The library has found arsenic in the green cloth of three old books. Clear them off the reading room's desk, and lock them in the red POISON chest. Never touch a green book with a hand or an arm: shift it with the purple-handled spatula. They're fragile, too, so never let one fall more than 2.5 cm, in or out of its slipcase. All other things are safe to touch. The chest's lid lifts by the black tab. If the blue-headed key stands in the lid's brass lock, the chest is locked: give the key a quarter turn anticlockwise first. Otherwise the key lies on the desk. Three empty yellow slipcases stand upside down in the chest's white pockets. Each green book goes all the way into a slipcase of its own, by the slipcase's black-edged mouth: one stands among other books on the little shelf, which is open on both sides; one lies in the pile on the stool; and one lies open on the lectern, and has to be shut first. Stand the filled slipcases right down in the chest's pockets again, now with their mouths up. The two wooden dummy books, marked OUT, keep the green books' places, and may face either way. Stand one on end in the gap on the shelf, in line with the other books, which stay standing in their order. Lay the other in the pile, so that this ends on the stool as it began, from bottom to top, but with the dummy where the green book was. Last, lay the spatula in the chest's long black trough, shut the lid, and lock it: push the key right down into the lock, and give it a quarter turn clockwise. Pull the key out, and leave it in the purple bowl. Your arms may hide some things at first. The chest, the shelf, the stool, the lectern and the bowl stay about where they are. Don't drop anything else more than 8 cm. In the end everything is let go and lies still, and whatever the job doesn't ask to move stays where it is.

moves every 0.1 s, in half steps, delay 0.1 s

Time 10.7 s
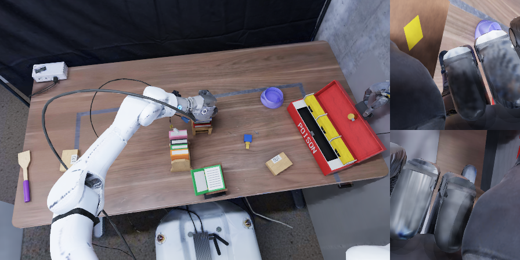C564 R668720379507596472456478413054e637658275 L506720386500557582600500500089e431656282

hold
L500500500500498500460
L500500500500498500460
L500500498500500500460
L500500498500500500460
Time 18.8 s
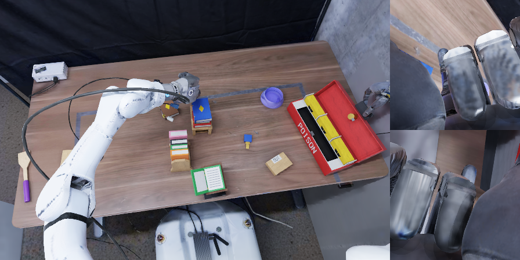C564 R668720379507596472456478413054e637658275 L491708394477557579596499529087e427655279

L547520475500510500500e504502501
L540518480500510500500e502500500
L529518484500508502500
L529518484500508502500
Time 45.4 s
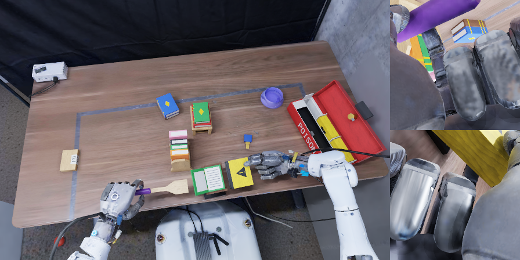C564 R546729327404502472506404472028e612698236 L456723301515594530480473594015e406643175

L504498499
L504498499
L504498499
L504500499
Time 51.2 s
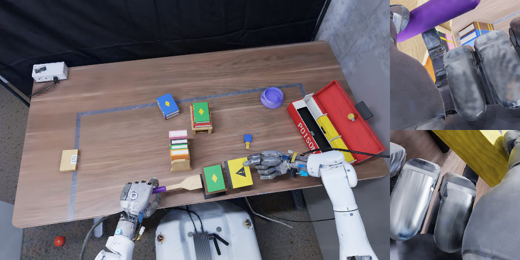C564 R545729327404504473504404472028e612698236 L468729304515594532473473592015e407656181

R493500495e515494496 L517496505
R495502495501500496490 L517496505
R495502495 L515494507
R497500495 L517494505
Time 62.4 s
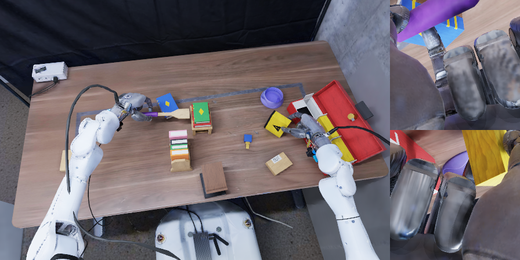C564 R593739372451584524442489419028e617695232 L456731381522598502486502599015e417673255

R499506504489466478490
R501506504493466479490
R501504504496466477490
R501506504496466477490
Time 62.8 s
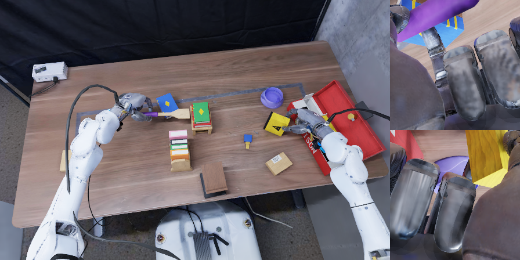C564 R593739373459591511459493409028e626689240 L456731381522598502486502599015e417673255

R501504506495466479490
R503502507497466481490
R501502506499464482490
R501502506502464488490
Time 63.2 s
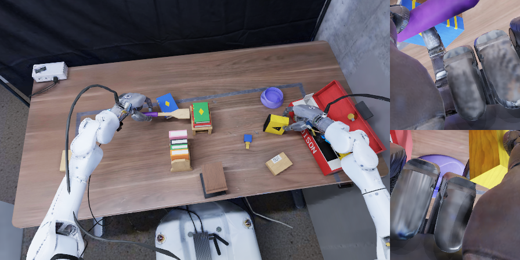C564 R593739374473596501486497401028e632681250 L456731381522598502486502599015e417673255

R501502508503462492490
R506500511503462496490
R506498513504462499490
R508496515504462499490
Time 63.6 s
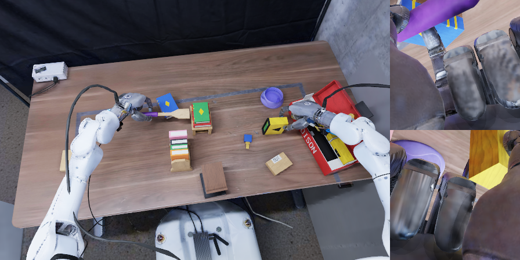C564 R592739375476597496515499401028e633675261 L456731381522598502486502599015e417673255

R507494517504462499490
R507494517504480501490
R506494515
R499498506
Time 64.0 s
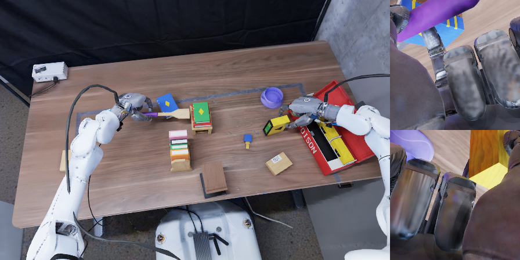C564 R593738376477597494530501405028e631671272 L456731381522598502486502599015e417673255

hold
hold
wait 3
R500500500500500500531
R500500500500500500531
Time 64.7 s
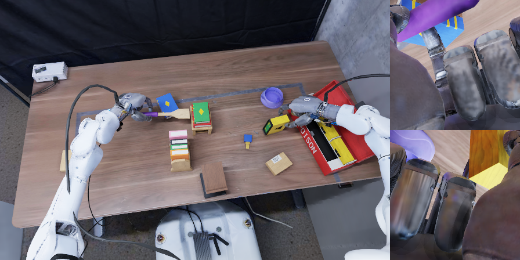C564 R593738377476597494531501405029e631671272 L456731381522598502486502599015e417673255

R500500500500500500524
hold
hold
hold
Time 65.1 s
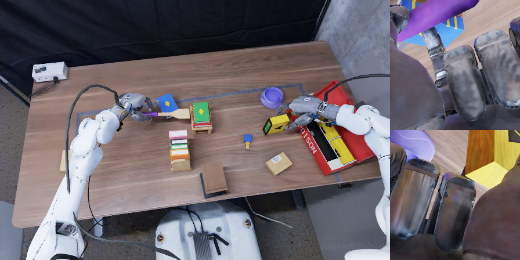C564 R593738377476597494531501405052e631670272 L456731381522598502486502599015e417673255

hold
R502496500
R504492501
R502484500501498494500
R498478500504496490500
R479486494507492483500
R462500486510488475500
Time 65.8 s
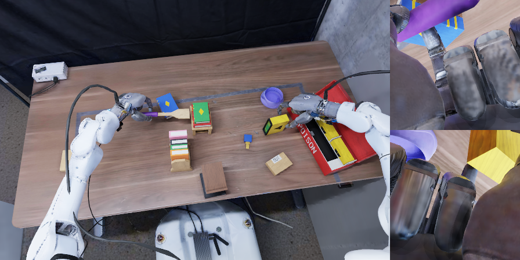C564 R592735377481598495532502405052e632670271 L456731381522598502486502599015e417673255

R447508479513484470500
R443510476513484468500
R445508479513486468500
R446506481515486468500
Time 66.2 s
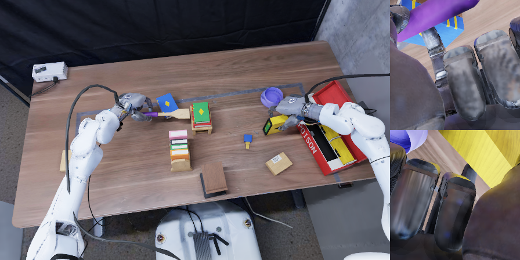C564 R582737375506600505542502409052e634672266 L456731381522598502486502599015e417673255

R450504482515486468500
R452504482515488468500
R458502485517490468500
R460500485517492468500
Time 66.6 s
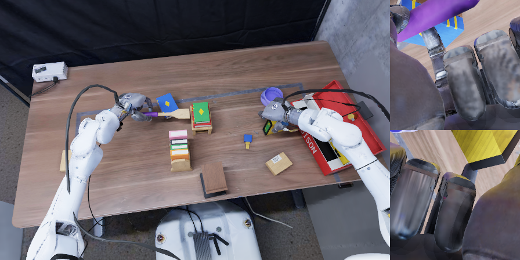C564 R575737373529594519549502413052e633674264 L456731381522598502486502599015e417673255

R466500486517494468500
R467498489519494469500
R473496492519496469500
R477498492517500468500
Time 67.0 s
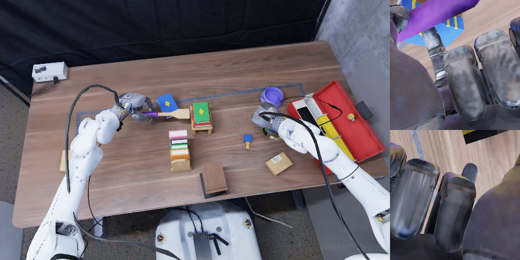C564 R572736372549581532551503414052e630678264 L456731381522598502486502599015e417673255

R481500495517502468500
R485500495517502468500
R488504496515504468500
R492508497515506468500
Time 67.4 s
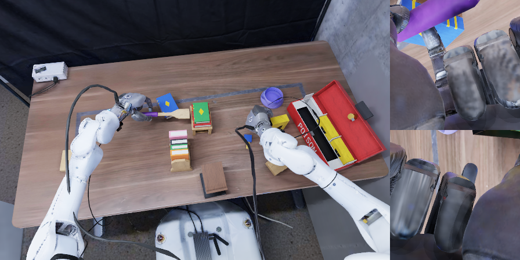C564 R571735373568562539549502413052e623683265 L456731381522598502486502599015e417673255

R495512495513508470500
R499518496513510470500
R503522496513512468500
R505526495511514467500
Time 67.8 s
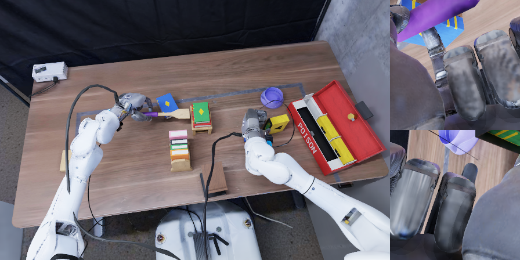C564 R572736373581543540543502410052e616688267 L456731381522598502486502599015e417673255

R507534495509516469500
R509534497507516471500
R505526497503510480500e449524492
R508516499502506490500e466520482
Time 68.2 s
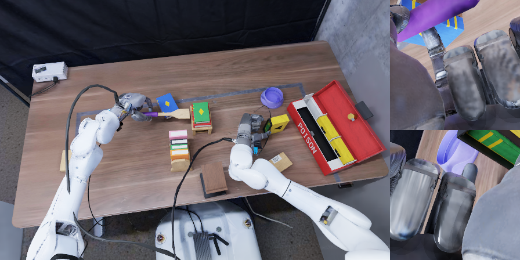C564 R573740373592522533534501406052e605693269 L456731381522598502486502599015e417673255

R518516499501506494500
R524516500499506494500
R516512501501504496500
R514508500501502496500e483514481
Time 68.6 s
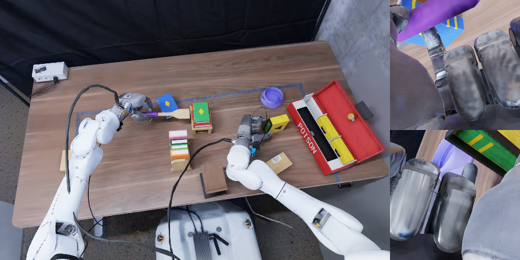C564 R576743373594517530530500405052e600695267 L456731381522598502486502599015e417673255

R514508502501502494500e480516476
R517516497499506496500
R515512496
R507504497
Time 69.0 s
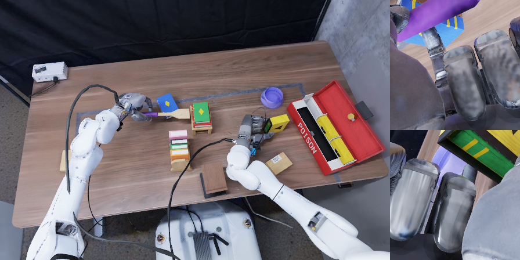C564 R578745374595514528529499404052e597697265 L456731381522598502486502599015e417673255

Re495504491
Re495504491
R500504498
hold
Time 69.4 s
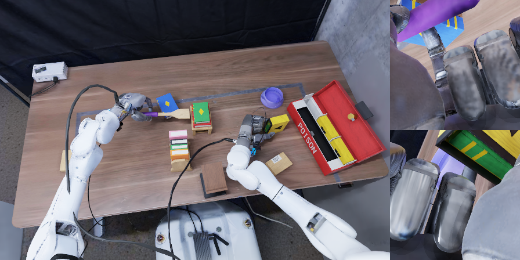C564 R579744374595514528528500404052e596698264 L456731381522598502486502599015e417673255

hold
hold
hold
R502500500500500500460
R500500500500500500460
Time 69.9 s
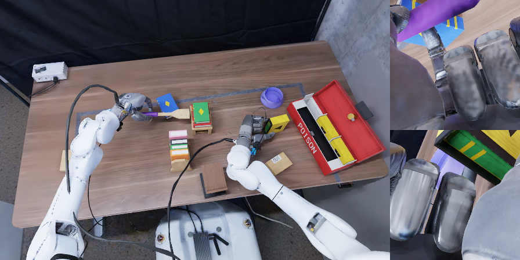C564 R579744374595514528528500404030e596698264 L456731381522598502486502599015e417673255

R500500500500500500471
R500500500500500500475
R500500500500500500475
R500500500500500500475
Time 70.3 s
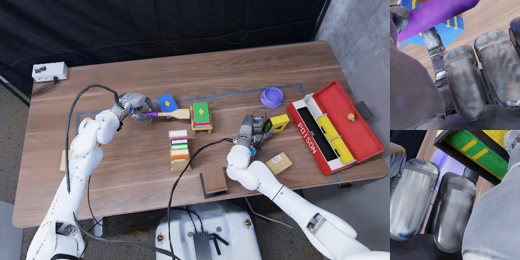C564 R579744374595514528528500404028e597698264 L456731381522598502486502599015e417673255

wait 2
R500490500
R500482500
R504464501504502503490
R510452502505506505490e492508485
R520448503508516511490e479512480
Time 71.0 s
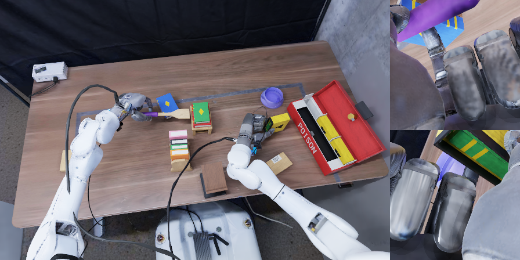C564 R579738374595514527527501404028e596698263 L456731381522598502486502599015e417673255

R528456501511524520490
R538460504515528521490
R537462506516528523490
R535466508516528523490e455510489
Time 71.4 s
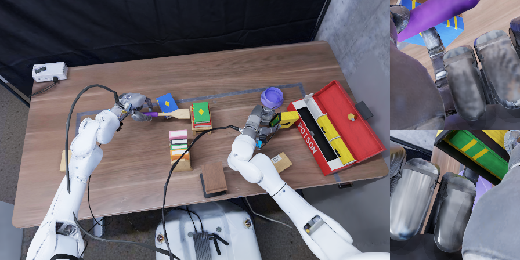C564 R585731374596526512509512401028e591699261 L456731381522598502486502599015e417673255

R535464510518528523490e445512487
R536476504518530525490
R542476503518530525490
R535474508518526523490
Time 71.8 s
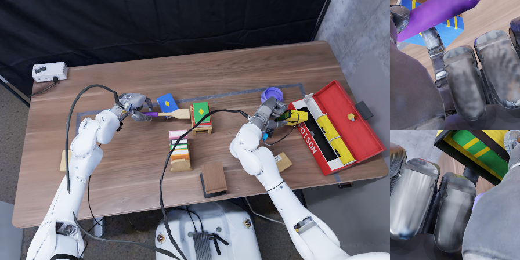C564 R592725375591541498487524404028e583700261 L456731381522598502486502599015e417673255

R533472509520526524490e447500499
R531476509520526526490e438500498
R534484506518526527490
R539484508520526526490
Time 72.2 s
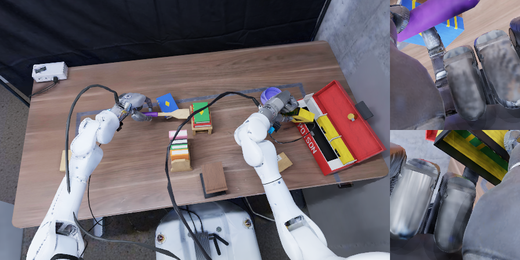C564 R596721376583555490468532411028e575700261 L456731381522598502486502599015e417673255

R534480514522524526490e457490513
R530482513520524526490e453488513
R533486511520524528490
R536484514522522528490
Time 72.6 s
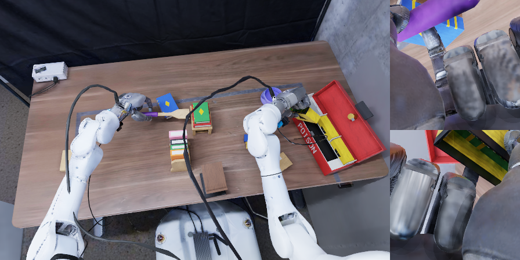C564 R602718378570570486448536423028e569698264 L456731381522598502486502599014e417673255

R532484515522522528490
R532484515522522528490
R532484517522520528490
R536486518522518528490
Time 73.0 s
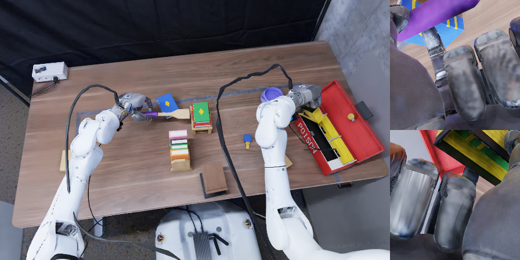C564 R608717381552584489431535437028e566696268 L456731381522598502486502599014e417673255

R535484520522518528490
R537484520521518530490
R537484522521518532490
R541484523521518532490
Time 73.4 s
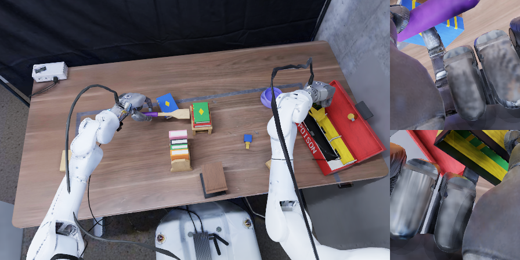C564 R615715385530595497416525452028e566694273 L456731381522598502486502599014e417673255

R541484525521516532490
R541484525519514530490e526488529
R537484520516512525490e530490525
R534486518511510518490
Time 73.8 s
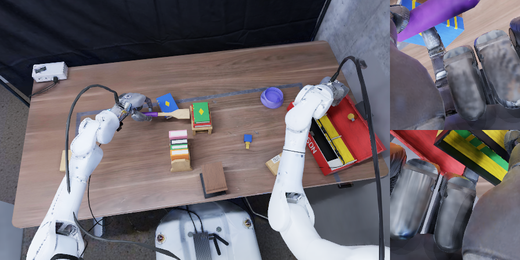C564 R622713389510599508408512463028e568692277 L456731381522598502486502599014e417673255

R516492511506504511490
R513498508505502507490
R511504508505502507490
R513506508505504507490
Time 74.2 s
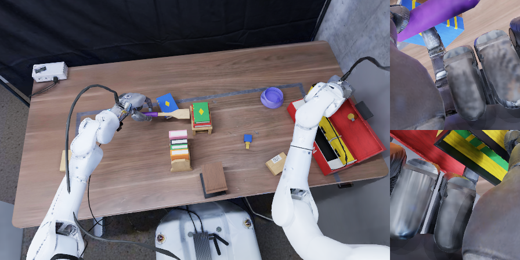C564 R624714391504599510407507465028e570691279 L456731381522598502486502599014e417673255

R513506506503504507490
R511506508503504507490
R511506508505502507490
R507502505503502505490e518502501
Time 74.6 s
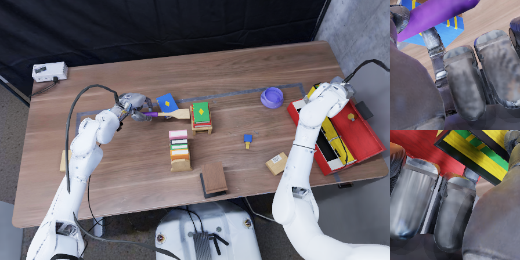C564 R626716392498599513406503467028e571690280 L456731381522598502486502599014e417673255

R506498501e516502501
R502496502
R497498504
hold
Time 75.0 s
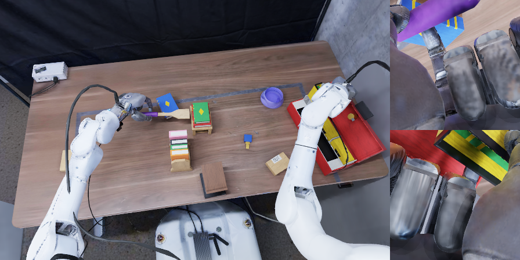C564 R627716392498599513405502468028e573690280 L456731381522598502486502599014e417673255

R500496502
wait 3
R502504502
R502510502
R502514500500498502490
R502518498
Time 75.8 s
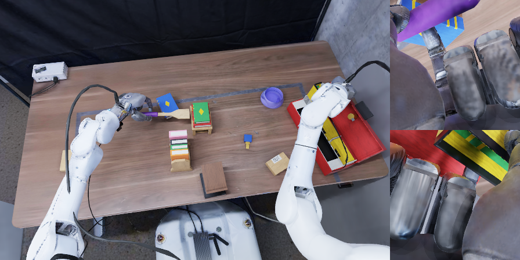C564 R627717393497599514406502467028e573690280 L456731381522598502486502599014e417673255

R505518497
R503520496
R500522498
R500522498
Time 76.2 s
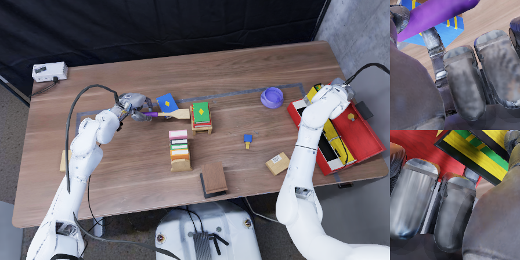C564 R627719393497599514406502467028e573691280 L456731381522598502486502599014e417673255

R498522498e512508490
R501522496e514508490
R501520496
R498520498
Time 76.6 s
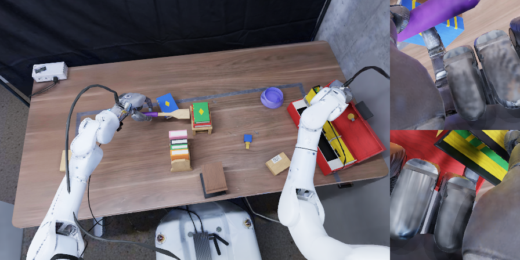C564 R628723393497599514406501467028e575692279 L456731381522598502486502599014e417673255

R500520498
R500522498
R498522498
R498522498
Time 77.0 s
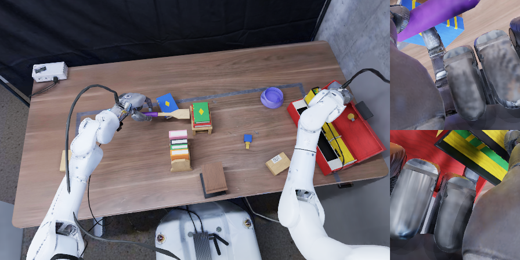C564 R628726393497599514406502467028e575692278 L456731381522598502486502599014e417673255

R498522498e510506491
R501522496e511506492
R501518496
R496520497
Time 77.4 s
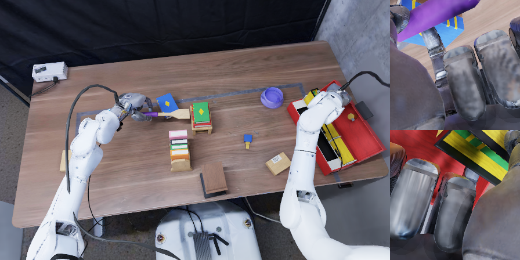C564 R628728393497599514406502467028e576693278 L456731381522598502486502599014e417673255

R496526497
R500500500500500500490
R500500500
hold
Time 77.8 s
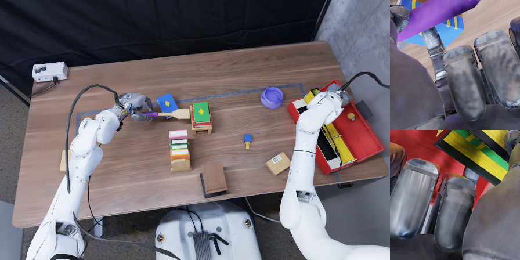C564 R628728394498599515406503467028e576693278 L456731381522598502486502599014e417673255

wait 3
R498500498
R495496495
R497502495
R498512498
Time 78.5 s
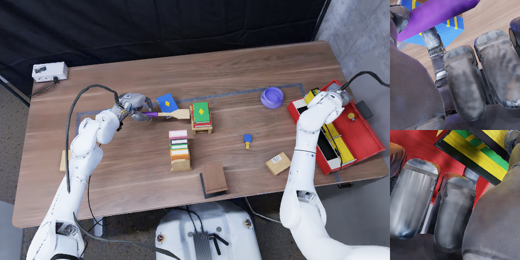C564 R628727393497599515405502467028e576693278 L456731381522598502486502599014e417673255

R498518500
R496520497
R496524497496500501490
R500500500500500500490
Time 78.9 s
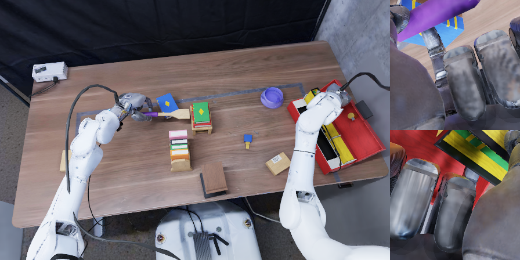C564 R629728394498599516405504468028e576693277 L456731381522598502486502599014e417673255

R500500500
hold
hold
hold
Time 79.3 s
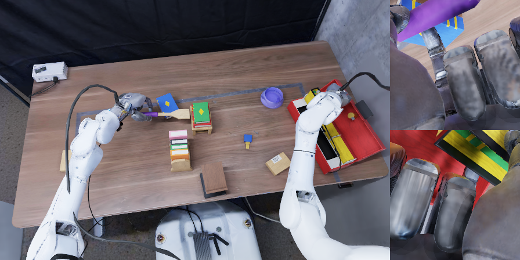C564 R629728394498599516405504468028e576693278 L456731381522598502486502599014e417673255

R498506498
R498510498
R498514498
R500500500
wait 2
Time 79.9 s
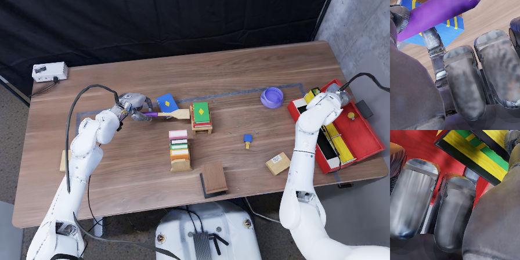C564 R629728394498599516405504468028e576693277 L456731381522598502486502599014e417673255

hold
hold
R500498500
R500492498
R501488496
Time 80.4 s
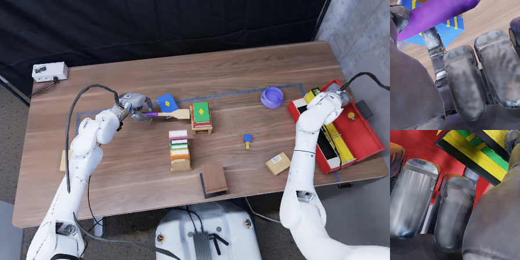C564 R629728394498599515405503468028e576693278 L456731381522598502486502599014e417673255

R502486498
R502490498
R504494499
R504496501
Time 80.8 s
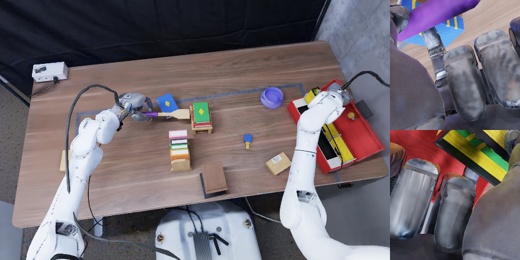C564 R628727393497599515406502467028e576693278 L456731381522598502486502599014e417673255

R504496501
R504496501
R504496501
R504498501
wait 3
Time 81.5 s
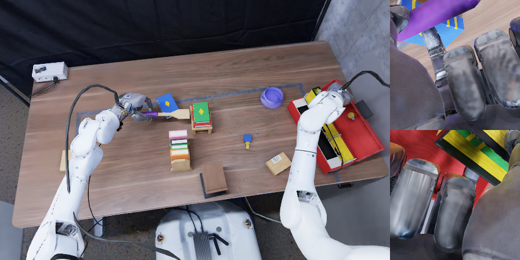C564 R629726394498599516406503467028e576693278 L456731381522598502486502599014e417673255

hold
R500502498
R500504498
R500508498
R498510498
R498514498
R499516496
